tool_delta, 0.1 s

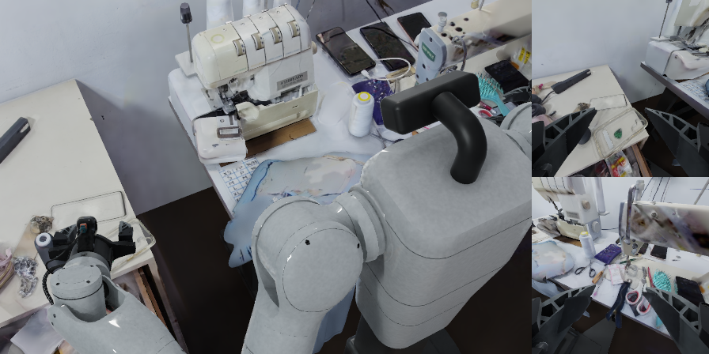R 484 1046 916, -60 57 56, 67 -1 74, 79. L -318 1082 653, -11 52 85, 99 4 10, 79. Camera 1178, 0 81 58, 100 0 0

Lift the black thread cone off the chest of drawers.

L473481505507502495500
